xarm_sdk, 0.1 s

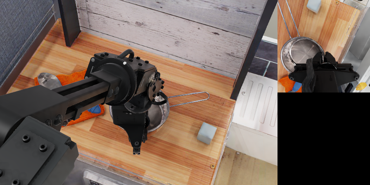R 244 -21 55, -2 0 -100, -93 -37 2, 7. Camera -1 -129 601, 48 21 -85, 40 -91 0
arm.set_servo_cartesian([243.7, -20.7, 54.6, 179.1, 0.2, -68.1])
arm.set_gripper_position(123)

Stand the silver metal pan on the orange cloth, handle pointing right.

arm.set_servo_cartesian([277.4, 9.1, 59.5, 179.3, -0.2, -80.6])
arm.set_gripper_position(0)
